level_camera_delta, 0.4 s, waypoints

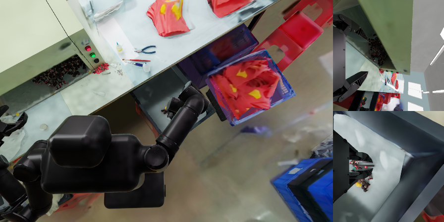R 63 1381 280, 0 100 -1, -94 0 34, 19. L -717 921 242, 32 29 90, 94 1 -34, 94. Camera 1117, 0 97 24, 100 0 0

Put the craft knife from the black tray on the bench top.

R500522501501500500499
